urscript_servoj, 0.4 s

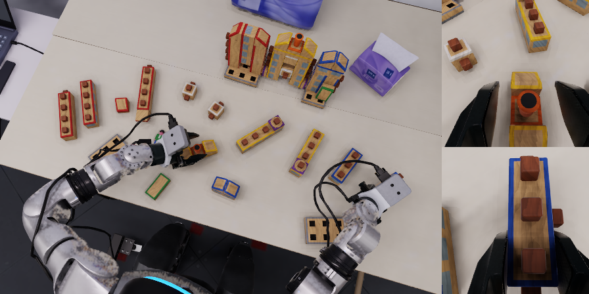R joints -44 -23 -19 28 28 57 -26, 414 -309 39, 61 -36 -71, -50 -87 1, 31. L joints -23 63 -34 -8 -54 18 -16, 331 129 68, 63 -60 -50, -69 -72 0, 48. Camera 137 -22 857, 26 12 -96, 43 -90 0
servoj([-0.7763, -0.3976, -0.3380, 0.4971, 0.4860, 1.0035, -0.4612]) # right
rq_move(158) # right
servoj([-0.4068, 1.1037, -0.5931, -0.1384, -0.9433, 0.3159, -0.2802]) # left
rq_move(106) # left

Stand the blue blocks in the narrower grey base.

servoj([-0.9274, -0.4350, -0.2598, 0.5186, 0.5124, 1.1392, -0.3956]) # right
rq_move(255) # right
rq_move(103) # left
